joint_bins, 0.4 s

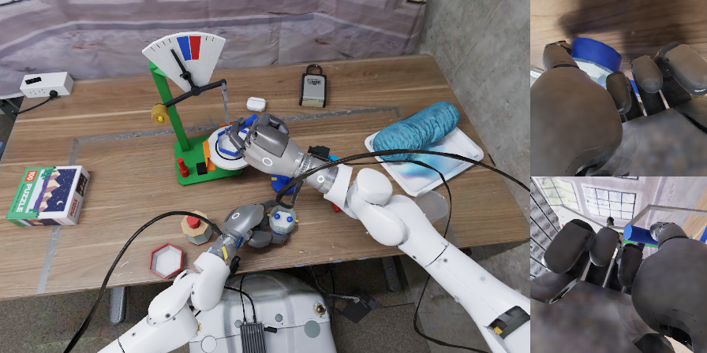R joints -55 -45 -24 -118 -126 0 -21, 541 -24 261, 98 16 -12, 6 -81 -58, 13, tips -40 -154 232, -40 -175 234, -14 -136 142, 7 -136 145, 23 -142 130. L joints 57 39 53 -116 26 23 9, 395 -80 15, 4 -68 -73, 100 6 0, 63, tips -43 128 233, -44 207 234, -12 139 144, 10 141 147, 28 145 133. Camera 98 -4 788, 50 -7 -86, -13 -99 0

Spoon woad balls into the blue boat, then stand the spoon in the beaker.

128 128 128 128 128 128 128 0 128 128 128 128 128 128 128 128 128 128 128 128 128 128 128 100 140 131 155 115 71 102 53 128 128 128 128 128 128 128 128 128 128 128 128 128 128 128
